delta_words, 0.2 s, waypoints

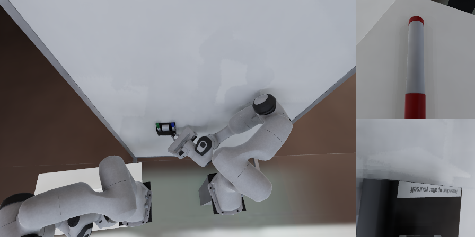R -52 1124 458, -74 9 67, -66 13 -74, 0. L -417 1257 49, 36 90 24, 56 -1 -83, 45. Camera 1289, -2 89 46, 100 2 0

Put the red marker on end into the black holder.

R right 2 up 3 away 6 tipaway 0 L right 3 down 9 away 3 cw 1 tipleft 1 open 1
